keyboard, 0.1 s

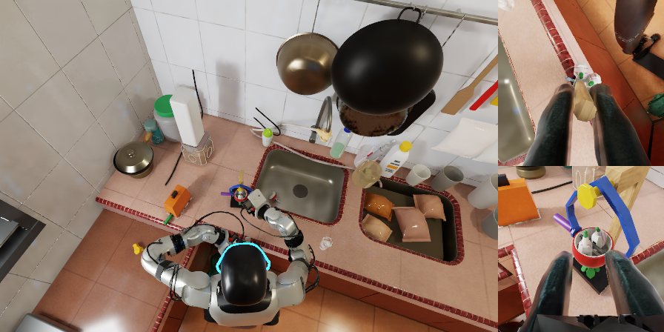R 8 965 453, -59 45 67, 74 -3 67, 27. L -22 1040 296, 68 73 -2, -65 59 -48, 12. Camera 1131, 1 84 54, 100 -2 0

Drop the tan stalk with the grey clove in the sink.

R> d1 s2 q1 x1 L> r1 i1 e1 x12
